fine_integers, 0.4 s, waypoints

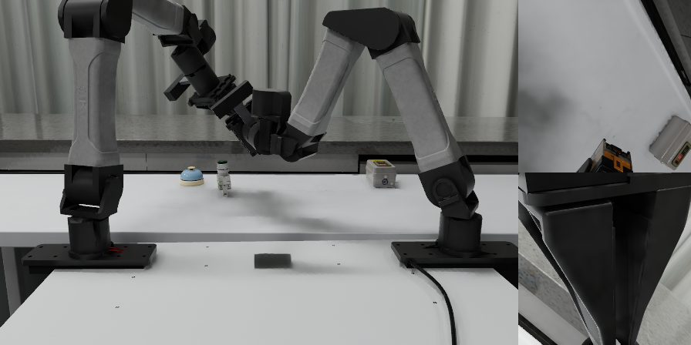R 366 29 132, 97 25 5, 17 -78 60, 26. L 354 61 181, 36 -49 -80, 62 -51 59, 6. Camera -742 17 307, 97 1 -23, 1 -100 -1
36636,2918,13167,17934,8598,20471,2578,35425,6079,18079,22896,10076,1788,590

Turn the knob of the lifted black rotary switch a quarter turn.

36584,3100,13239,17940,8584,20584,0,35465,5988,18250,25804,-862,5457,0
